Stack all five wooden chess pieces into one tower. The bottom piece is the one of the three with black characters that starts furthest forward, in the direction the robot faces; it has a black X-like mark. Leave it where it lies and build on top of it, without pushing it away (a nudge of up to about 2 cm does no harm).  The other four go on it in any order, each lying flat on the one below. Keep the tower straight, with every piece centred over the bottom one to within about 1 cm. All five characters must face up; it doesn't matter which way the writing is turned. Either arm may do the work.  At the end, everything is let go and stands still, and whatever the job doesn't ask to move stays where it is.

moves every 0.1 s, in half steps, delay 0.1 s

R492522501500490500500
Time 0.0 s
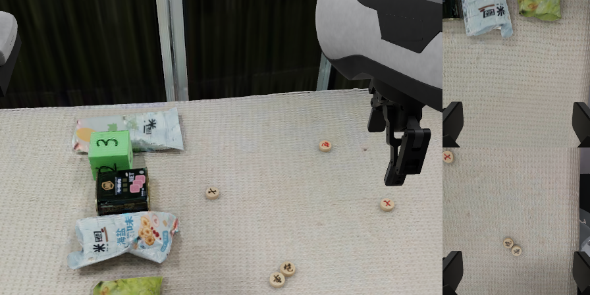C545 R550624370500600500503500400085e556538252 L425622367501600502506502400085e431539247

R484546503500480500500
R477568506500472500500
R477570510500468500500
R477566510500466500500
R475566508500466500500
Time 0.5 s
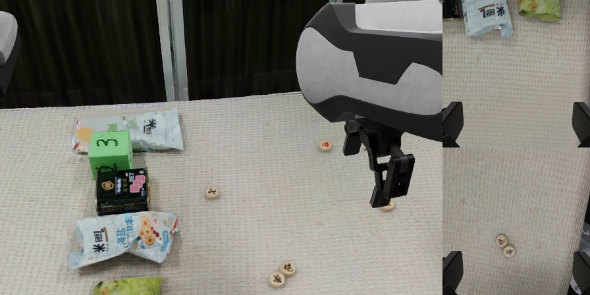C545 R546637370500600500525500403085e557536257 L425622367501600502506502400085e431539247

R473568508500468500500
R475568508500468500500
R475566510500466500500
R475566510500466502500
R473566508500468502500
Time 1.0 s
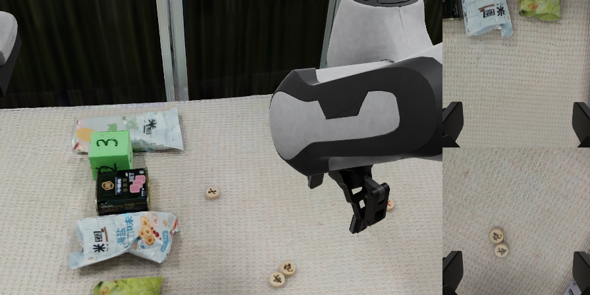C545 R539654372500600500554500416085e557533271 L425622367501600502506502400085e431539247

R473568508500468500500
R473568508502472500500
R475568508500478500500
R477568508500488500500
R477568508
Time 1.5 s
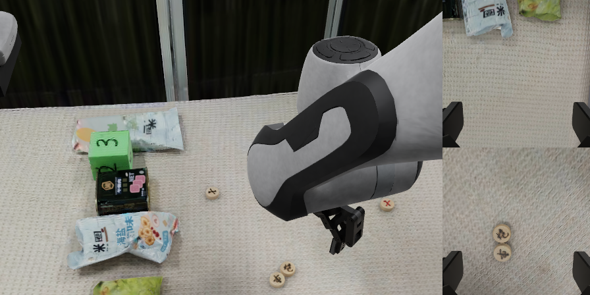C545 R532671373500600500572500431085e554531289 L425622367501600502506502400085e431539247

R477566508
R482560504
R486542505
R490534505
R492530503
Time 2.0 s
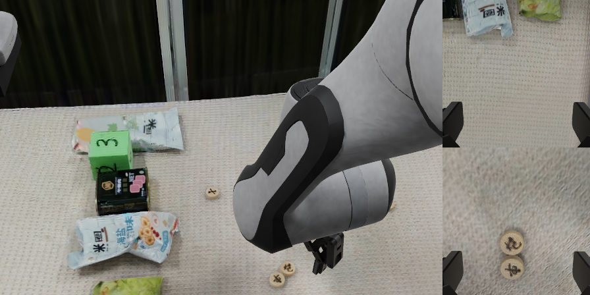C545 R528685374500600500573500432085e548534306 L425622367501600502506502400085e431539247

R494532503
R496520502
R496512502
R496512500
R496518500
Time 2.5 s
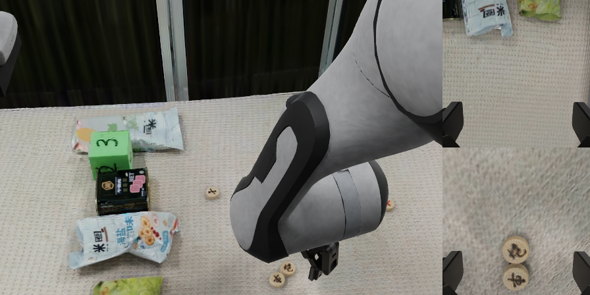C545 R528690375500600500573500432085e546536313 L425622367501600502506502400085e431539247

R496520502
R496516504
R496516502
R498512500
R498506500
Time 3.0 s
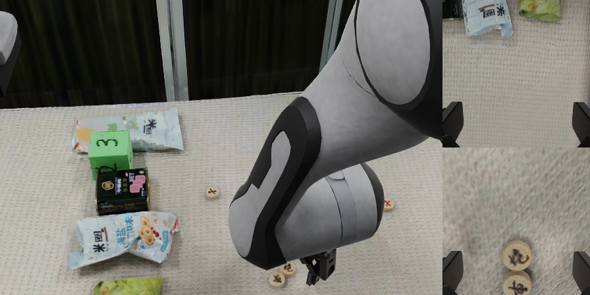C545 R527694375500600500573500432085e544537317 L425622367501600502506502400085e431539247

hold
hold
hold
hold
R498502498500500500460
R496502498500500500460
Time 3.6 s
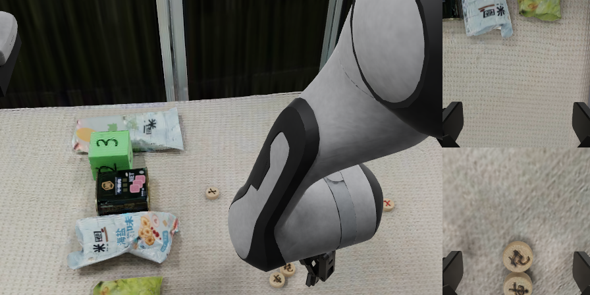C545 R527695375500600500573500432083e544538317 L425622367501600502506502400085e431539247

R498502498500500500460
R498502500500500500460
R500502500500502500460
R500502500500502500460
R500502500500500500460
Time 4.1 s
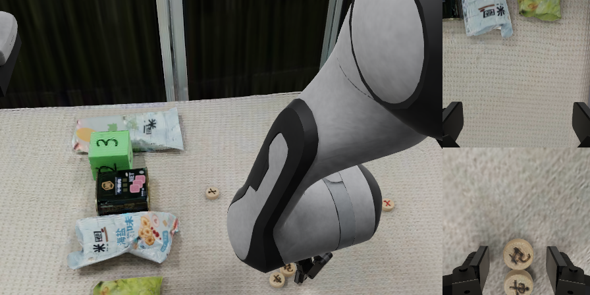C545 R527695374500600500573500431041e544538317 L425622367501600502506502400085e431539247

R500502500500500500464
R495486508500500500473
R491472513500500500478
R477462530500500500478
R467462539500500500478
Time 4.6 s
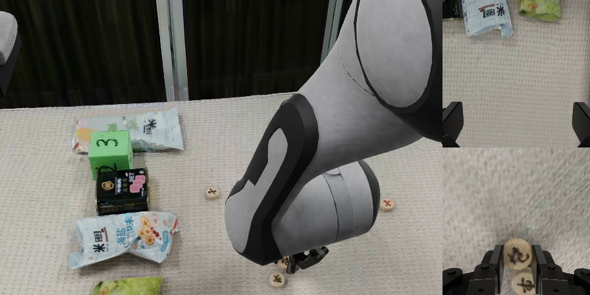C545 R525692377500600500573500431022e544537316 L425622367501600502506502400085e431539247

R460476549
R460484551
R461492553
R459492555
R459494555
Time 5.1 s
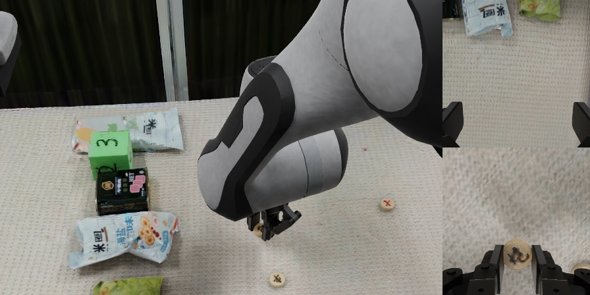C545 R515686389500600501573501432022e542538318 L425622367501600502506502400085e431539247

R459496555
R461500555
R459502555
R461504553
R466504547
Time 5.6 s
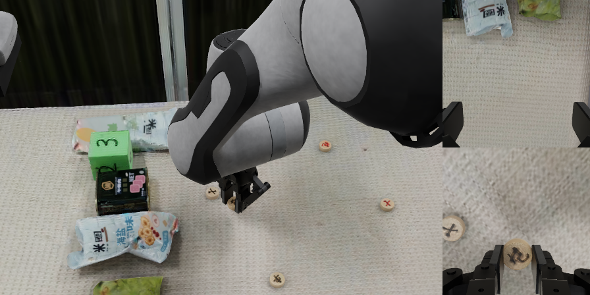C545 R504686403500600501573501432022e537543326 L425622367501600502506502400085e431539247

R477504534
R484504527
R486504523
R486504523
R491502515
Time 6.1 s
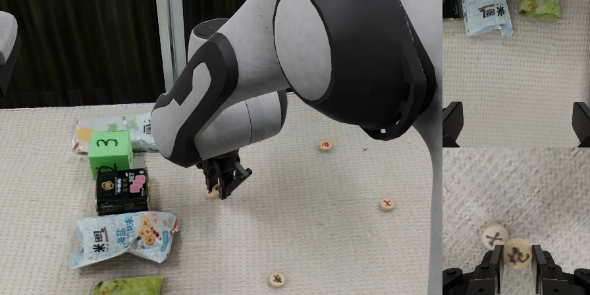C545 R498687411500600500573501432022e534547331 L425622367501600502506502400085e431539247

R495504512
R495506510
R495510512
R493508511
R495506512
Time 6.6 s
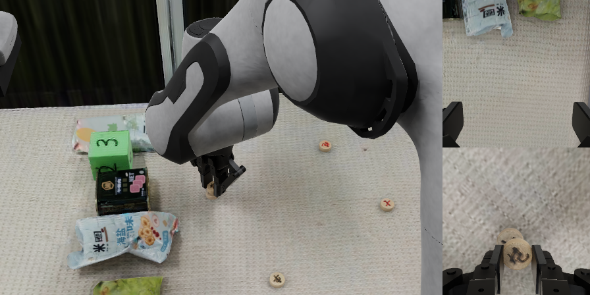C545 R496689413500600500573500432022e533550334 L425622367501600502506502400085e431539247

R495506512
R498504506
hold
hold
R504496502
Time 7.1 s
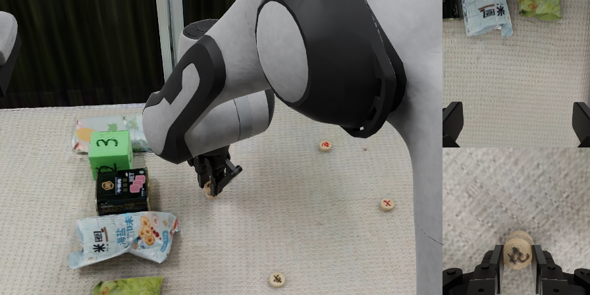C545 R495691415500600500573500432022e532551336 L425622367501600502506502400085e431539247

R504496502
R504498500
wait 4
R500506498
R500512498
R500514498
R500510500
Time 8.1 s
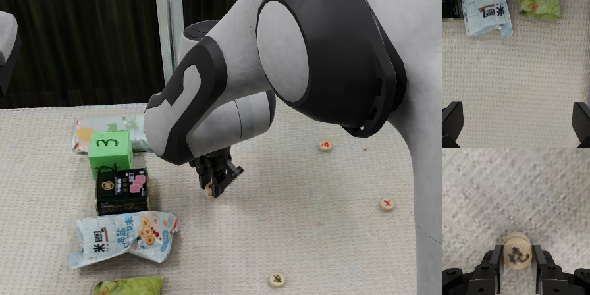C545 R495691415500600500573500431022e532551336 L425622367501600502506502400085e431539247

hold
hold
hold
R500500502500500500540
R500500502500500500540
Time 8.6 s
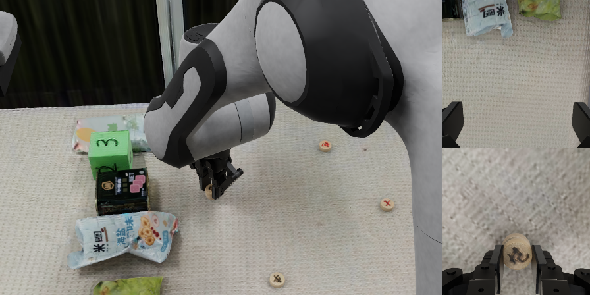C545 R495692415500600500573500431022e532551336 L425622367501600502506502400085e431539247

R504488494500500500540
R507474487500500500540
R519466467500500500540
R526468452498500500537
R533482443498500500528
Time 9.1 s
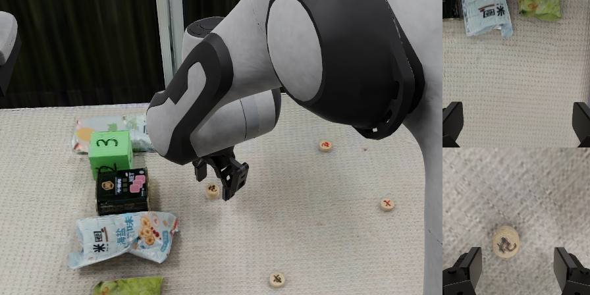C545 R498687411500600500573500431061e534548332 L425622367501600502506502400085e431539247

R531488444500500502520
R531492446502500502511
R531494442
R531496442
R531498444
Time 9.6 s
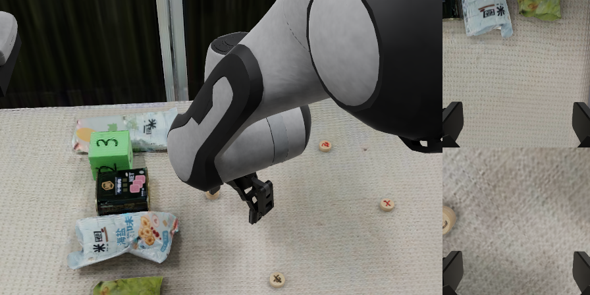C545 R506685397500600500572500431085e539541322 L425622367501600502506502400085e431539247

R531502444
R531504444
R531506444
R531508446
R530512448
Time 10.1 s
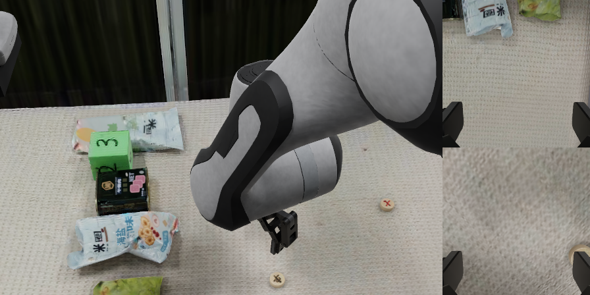C545 R514686383500600500572500431085e542537314 L425622367501600502506502400085e431539247

R528516452
R519510469
R514510477
R512510481
R514514477
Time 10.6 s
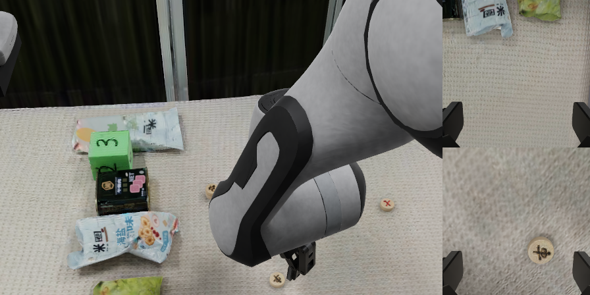C545 R519689373500600500573500431085e544535311 L425622367501600502506502400085e431539247

R509510487
R504510496
R502512498
R504516496
R504514494
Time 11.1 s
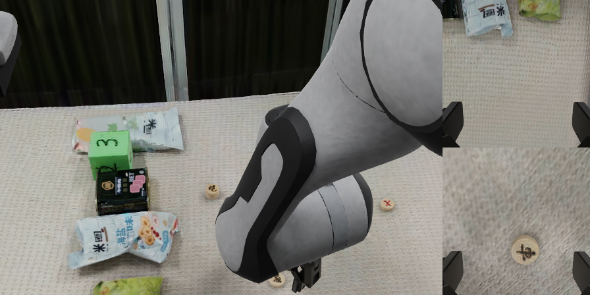C545 R521692370500600500572500431085e544536313 L425622367501600502506502400085e431539247

R504514494
R504514494
R502510498
R502504500
hold
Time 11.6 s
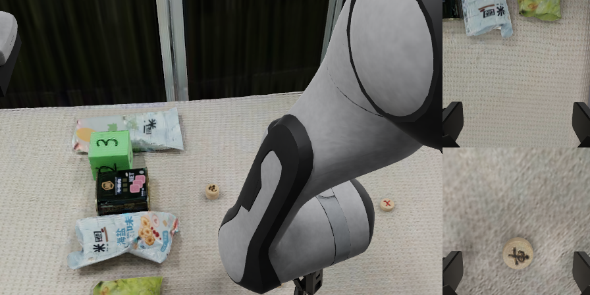C545 R522695369500600500572500431085e543537315 L425622367501600502506502400085e431539247

hold
hold
R502500502500498500460
R502500502500498500460
R502500502500500500460
R502500500500500500460
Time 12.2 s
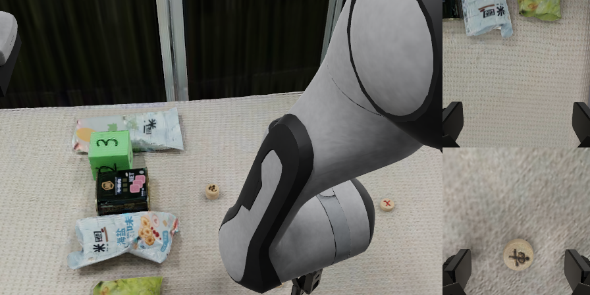C545 R522695369500600500573500432068e543537315 L425622367501600502506502400085e431539247

R500500500500500500460
R500500500500500500460
R500500500500500500460
R500500500500500500464
R498486504500500500473
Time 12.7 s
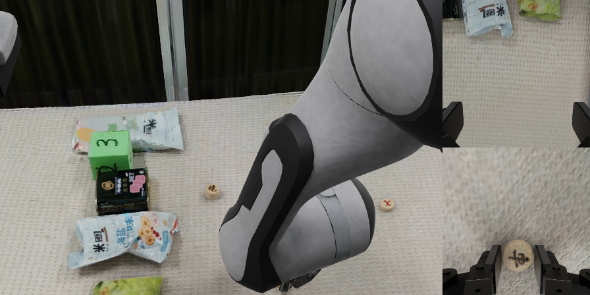C545 R522695369500600500573500431025e543537315 L425622367501600502506502400085e431539247

R495470508500500500478
R486458525498500500478
R477458536498500500478
R470470550
R468478549
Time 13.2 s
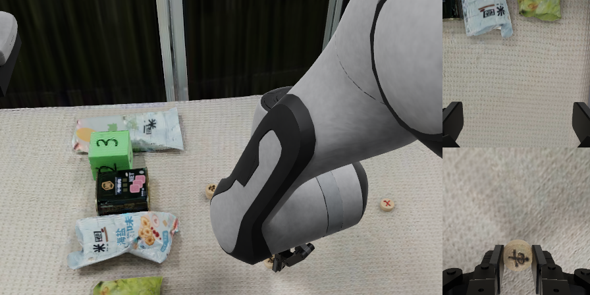C545 R519687375500600500573500432022e544535311 L425622367501600502506502400085e431539247

R468486549
R466490551
R465492553
R465494553
R465496553
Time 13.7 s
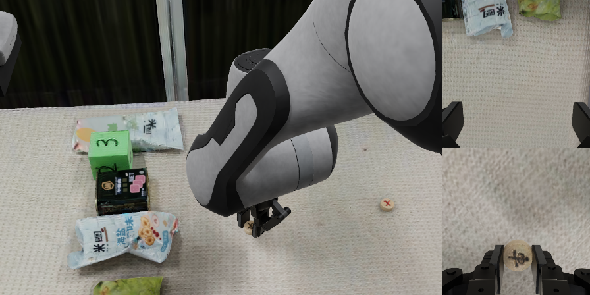C545 R511684389500600500573500432022e542537316 L425622367501600502506502400085e431539247

R467498553
R467500553
R465502553
R465504553
R468506549
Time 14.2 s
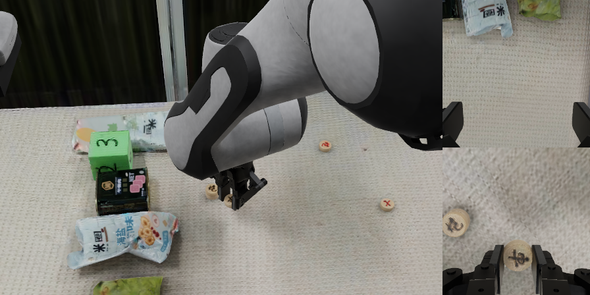C545 R503683402500600500573500432022e538542324 L425622367501600502506502400085e431539247

R479504532
R482504525
R484504521
R482506525
R489506515
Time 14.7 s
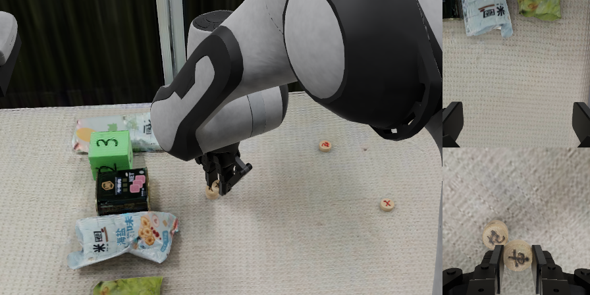C545 R498684411500600500573500432022e536546330 L425622367501600502506502400085e431539247

R491506509
R493506507
R491510511
R491510511
R491508511
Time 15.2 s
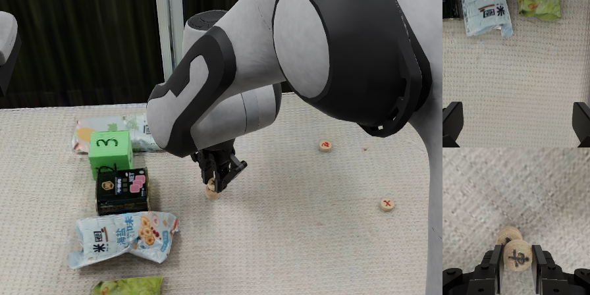C545 R496687414500600500573500432022e534548333 L425622367501600502506502400085e431539247

R491506511
R494504505
R496502502
hold
hold
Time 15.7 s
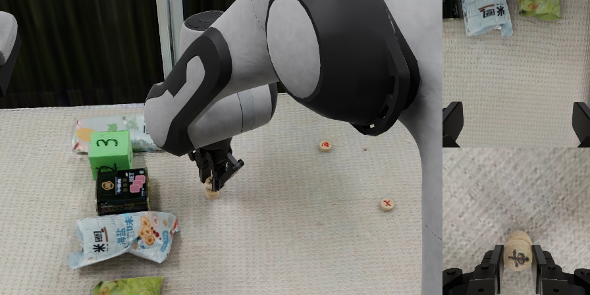C545 R495688415500600500573500432022e533550335 L425622367501600502506502400085e431539247

R498504498
R500510498
R500514498
R500510500
hold
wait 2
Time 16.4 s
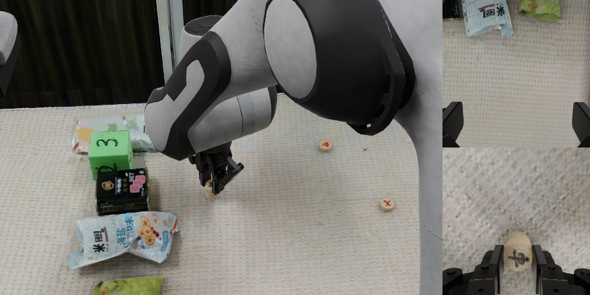C545 R495690415500600500573500432022e533551336 L425622367501600502506502400085e431539247

R500500500500500500540
R500500500500500500540
R510486499500500500540
R520474498500500500540
R545468496500500500540
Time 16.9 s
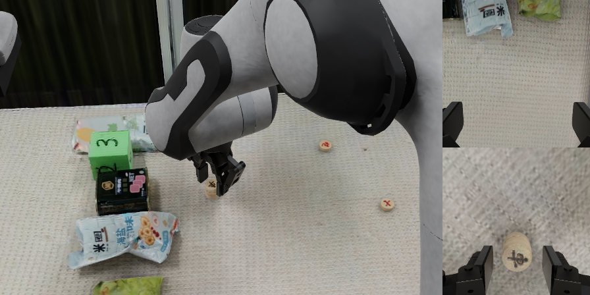C545 R496688415500600500573500431044e534550335 L425622367501600502506502400085e431539247

R563474493500500500537
R571486492500500500528
R569490492500500502520
R563492491500500502511
R565492491
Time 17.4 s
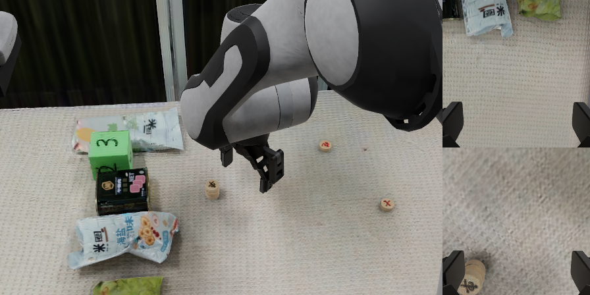C545 R512684414500600500572500431084e540545330 L425622367501600502506502400085e431539247

R567496494
R567496494
R567500494
R567500492
R565502491
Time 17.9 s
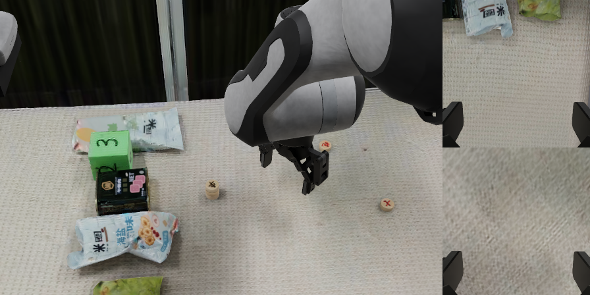C545 R530683412500600500572500431085e546543328 L425622367501600502506502400085e431539247

R567502494
R567502494
R567504494
R565506493
R565508493
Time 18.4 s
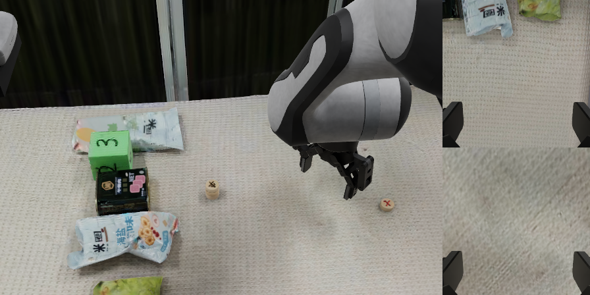C545 R548685410500600500572500431085e551542327 L425622367501600502506502400085e431539247

R565510495
R565514495
R563518495
R554518497
R536512499
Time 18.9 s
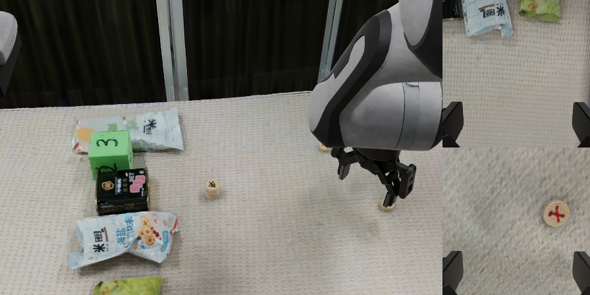C545 R565688409500600500572500431085e556543329 L425622367501600502506502400085e431539247

R526510500
R522512500
R526514500
R516510501
R508508503
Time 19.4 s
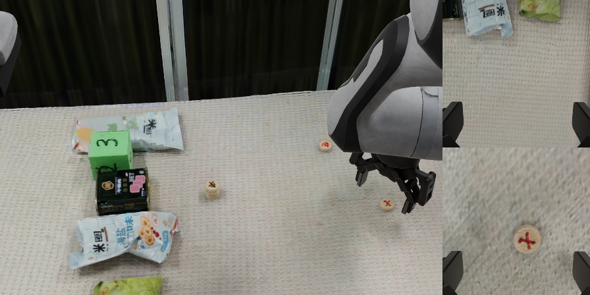C545 R573691408500600500572500431085e559544331 L425622367501600502506502400085e431539247

R504508502
R508514501
R510514503
R508512503
R508510503
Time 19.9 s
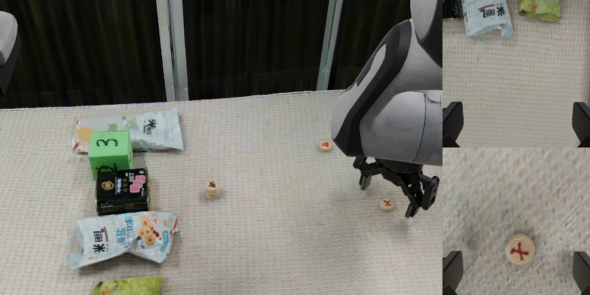C545 R574694408500600500572500431085e559546333 L425622367501600502506502400085e431539247

R504506502
hold
hold
hold
hold
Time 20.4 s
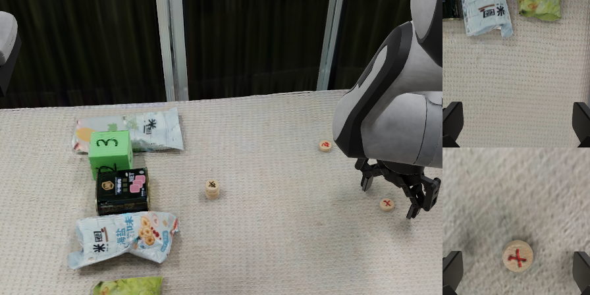C545 R575695408500600500572500431085e560546334 L425622367501600502506502400085e431539247

hold
hold
R498500500500500500460
R498502498500500500460
R498500498500500500460
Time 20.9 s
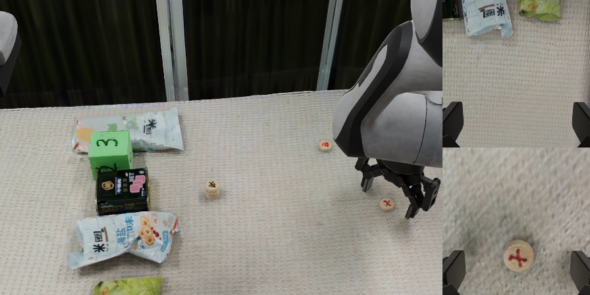C545 R575695408500600500573500431077e560546334 L425622367501600502506502400085e431539247

R500500498500500500460
R500500500500500500460
R500500500500500500460
R500500500500500500460
R500500500500500500464
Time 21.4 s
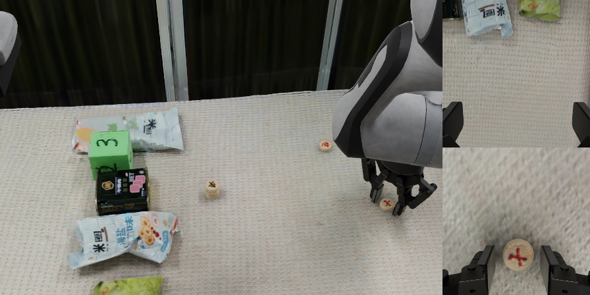C545 R575695408500600500573500431032e560546333 L425622367501600502506502400085e431539247

R494484501500500500473
R486468501500500500478
R464456501500500500478
R448456500500500500478
R436468503
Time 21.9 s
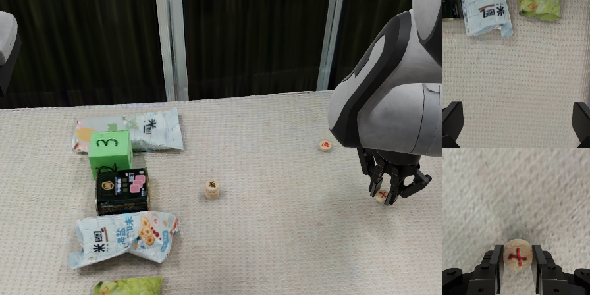C545 R570689409499600500573501431022e558544330 L425622367501600502506502400085e431539247

R438476503
R438480503
R435484505
R433486504
R433488504
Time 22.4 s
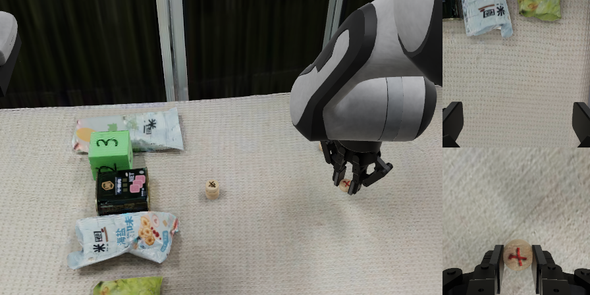C545 R553683410499600500573501431022e553541326 L425622367501600502506502400085e431539247

R433490504
R433490504
R433492506
R435494507
R435498507
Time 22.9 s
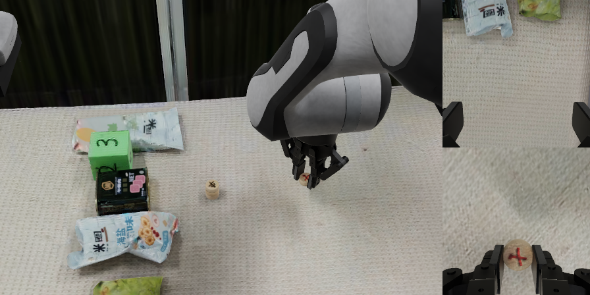C545 R535681411499600500573501431022e548541325 L425622367501600502506502400085e431539247

R433500506
R433500506
R433500508
R435502509
R433504508
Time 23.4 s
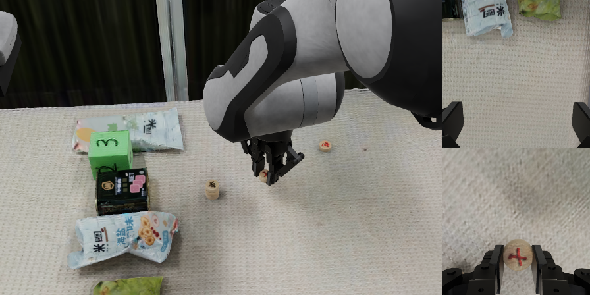C545 R517681413499600500573501431022e543543327 L425622367501600502506502400085e431539247

R435506507
R443506507
R461506505
R471506506
R476506504
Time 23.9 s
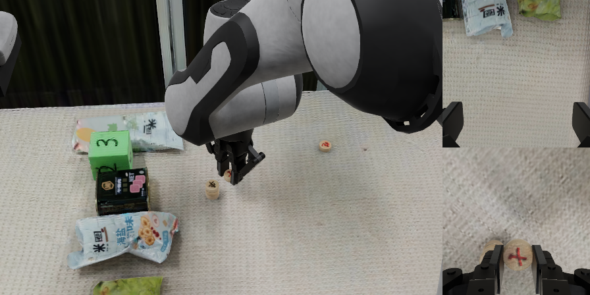C545 R503682414499600500573501431022e539546330 L425622367501600502506502400085e431539247

R474506504
R484504503
R490504503
R492506501
R488508501
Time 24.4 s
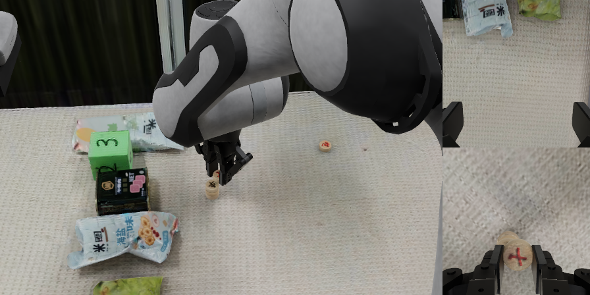C545 R498683415499600500573501431022e537547332 L425622367501600502506502400085e431539247

R486510501
R488508505
R488508503
R492504503
R498502502
